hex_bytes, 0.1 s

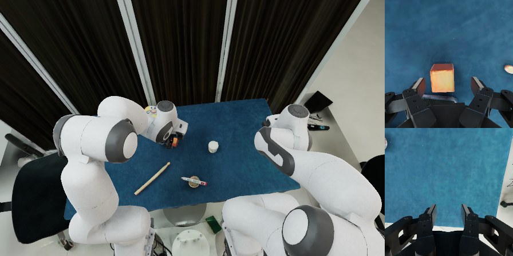R 354 944 426, 0 100 0, 97 0 22, 39. L -114 1084 550, 1 100 0, -26 0 -97, 71. Camera 1137, 0 86 50, 100 0 0

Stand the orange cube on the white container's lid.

80080080080080080088B800800800800800800288
